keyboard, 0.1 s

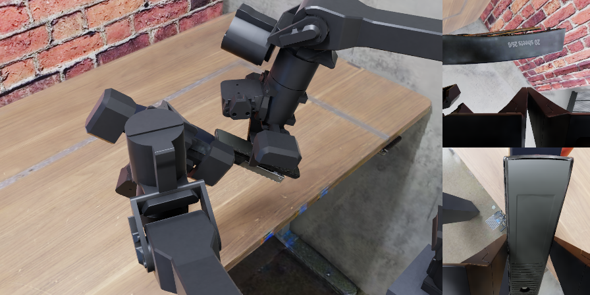R 51 504 580, -31 95 0, -7 -3 100, 33. L -78 393 546, -8 1 100, -82 -57 -6, 0. Camera 724, 0 65 76, 100 0 0

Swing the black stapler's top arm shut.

R> a1 s2 x33 L> r1 l1
